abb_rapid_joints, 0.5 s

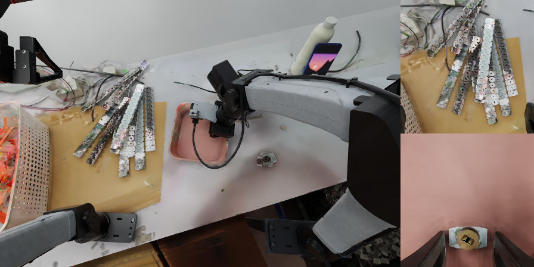R joints 34 112 71 -39 -14 -49, 297 -28 20, 1 30 -95, 100 -9 -2, 40. L joints 12 76 97 -85 5 11, 269 320 308, 46 0 -89, -1 -100 0, 98. Camera 56 -4 554, 39 4 -92, 5 -100 -2
T_ROB_R: MoveAbsJ [34.3,112.1,71.2,-38.7,-13.8,-49.3], vmax, fine, tool0;
T_ROB_R: g_MoveTo 40.2;
T_ROB_L: MoveAbsJ [11.9,76.2,97.3,-84.7,5.2,11.2], vmax, fine, tool0;
T_ROB_L: g_MoveTo 98.2;

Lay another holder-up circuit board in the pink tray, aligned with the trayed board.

T_ROB_R: MoveAbsJ [33.3,104.7,76.9,-55.1,-10.6,-54.1], vmax, fine, tool0;
T_ROB_R: g_MoveTo 39.4;
